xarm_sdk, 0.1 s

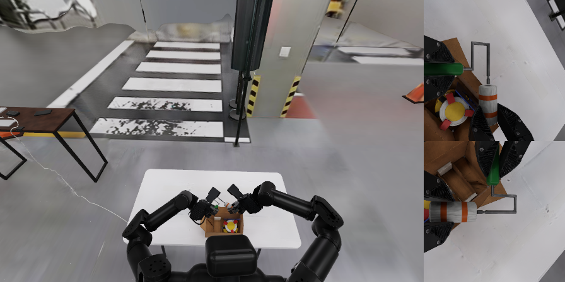R 420 -70 232, 27 32 -91, 77 -64 1, 32. L 412 35 232, 41 -34 -85, -64 -77 1, 19. Camera -52 58 1299, 70 1 -71, 3 -100 2
right.set_servo_cartesian([419.8, -70.1, 231.7, 179.6, -25.0, 50.6])
right.set_gripper_position(249)
left.set_servo_cartesian([412.3, 35.2, 231.8, 179.5, -32.0, -39.2])
left.set_gripper_position(150)

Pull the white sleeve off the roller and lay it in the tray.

right.set_servo_cartesian([412.3, -78.1, 229.7, 179.8, -24.8, 50.6])
right.set_gripper_position(193)
left.set_servo_cartesian([412.3, 35.2, 231.8, 179.5, -32.0, -39.3])
left.set_gripper_position(54)
